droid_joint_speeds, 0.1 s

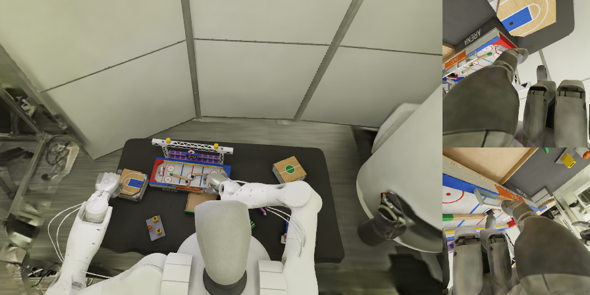R joints 103 -12 -39 93 -48 -29 -27, 452 111 113, 2 50 -86, -100 5 0, 19, tips -47 -77 195, -44 -102 195, -28 -73 99, -8 -77 94, 10 -84 84. L joints 130 -116 -41 111 -125 5 -1, 407 493 217, 49 13 -86, 84 21 50, 25, tips -49 76 194, -47 108 191, -28 77 99, -7 79 94, 11 85 83. Camera -85 15 1320, 54 2 -84, 7 -100 2

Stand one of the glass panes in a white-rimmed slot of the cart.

[-0.02, 0.32, -0.29, -0.22, 0.30, -0.24, 0.20, 0.81, 0.000, 0.000, 0.000, 0.000, 0.000, 0.000, 0.000, 0.000, 0.000, 0.000, 0.000, 0.000, 0.000, 0.000, 0.000, 0.00, 0.00, 0.00, 0.00, 0.00, 0.00, 0.00, 0.72, 0.000, 0.000, 0.000, 0.000, 0.000, 0.000, 0.000, 0.000, 0.000, 0.000, 0.000, 0.000, 0.000, 0.000, 0.000]
